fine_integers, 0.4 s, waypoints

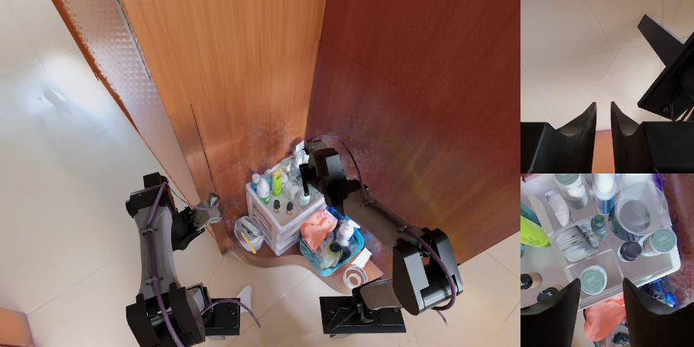R 361 -107 365, 73 18 -65, 26 -97 1, 41. L 158 271 382, 10 -23 -97, -89 -46 2, 13. Camera -146 43 1160, 57 1 -82, -1 -100 -2
36076,-10724,36507,-27495,-3661,-12634,4115,15775,27057,38244,25462,-15462,3093,1316

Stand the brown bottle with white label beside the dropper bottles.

39091,-12560,37864,-28922,1592,-13401,4019,15790,27061,38244,25467,-15470,3106,1232
